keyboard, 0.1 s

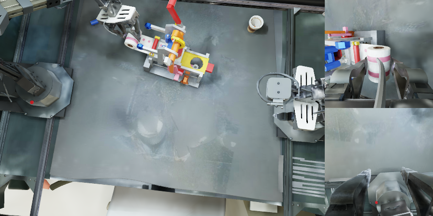R 317 674 134, -26 97 2, 10 1 99, 48. L -94 796 392, 48 84 -25, -79 54 29, 39. Camera 919, 1 98 19, 100 -1 0

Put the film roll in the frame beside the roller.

R> a1 r1 L> f1 s1 x39
